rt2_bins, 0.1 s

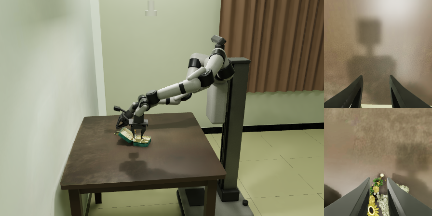R 639 6 52, 70 12 -70, 10 -99 -6, 22. L 513 338 134, 7 -3 -100, -100 3 -7, 34. Camera 531 1799 831, -10 -93 -34, -99 10 0

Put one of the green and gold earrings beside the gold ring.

0 129 128 126 129 127 129 192 128 128 128 128 128 128 155
